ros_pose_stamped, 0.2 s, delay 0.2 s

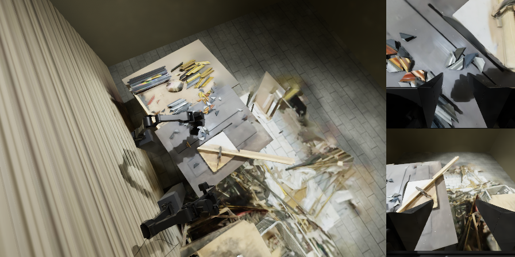R 356 -314 326, 77 -4 -64, -3 -100 2, 86. L 480 159 127, 37 -24 -90, -57 -82 -2, 48. Camera 296 -107 1340, 10 22 -97, 91 -42 0
right_pose: {position: {x: 0.3558, y: -0.3143, z: 0.3262}, orientation: {x: 0.904, y: -0.009, z: 0.427, w: 0.016}}
right_gripper: {position: 0.0860}
left_pose: {position: {x: 0.4800, y: 0.1588, z: 0.1267}, orientation: {x: 0.928, y: -0.294, z: 0.220, w: 0.061}}
left_gripper: {position: 0.0481}

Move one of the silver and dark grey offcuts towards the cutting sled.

right_pose: {position: {x: 0.3558, y: -0.3141, z: 0.3260}, orientation: {x: 0.904, y: -0.009, z: 0.427, w: 0.016}}
left_pose: {position: {x: 0.5272, y: 0.0845, z: 0.1091}, orientation: {x: 0.911, y: -0.350, z: 0.206, w: 0.071}}
left_gripper: {position: 0.0496}
